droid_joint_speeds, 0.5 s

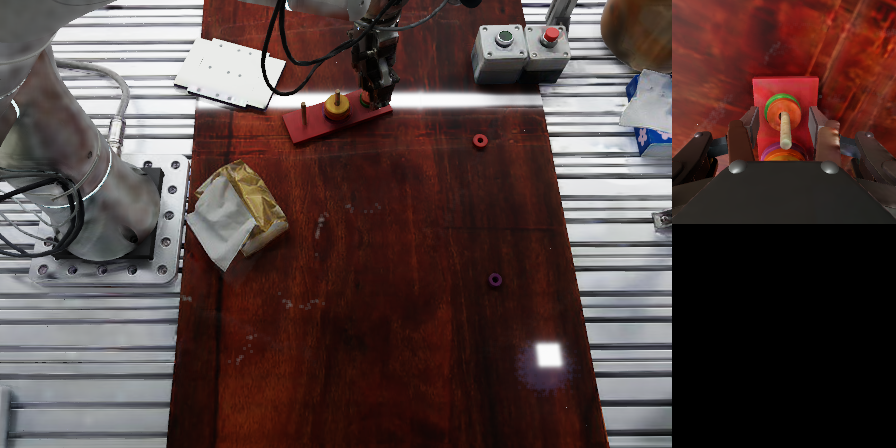R joints -16 -40 46 131 -59 57 56, 412 217 34, 1 0 -100, 36 -93 0, 44. Camera 360 -353 847, -1 38 -93, 100 0 0

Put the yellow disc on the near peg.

[-0.10, 0.10, 0.16, 0.03, 0.16, -0.09, -0.10, 0.42]
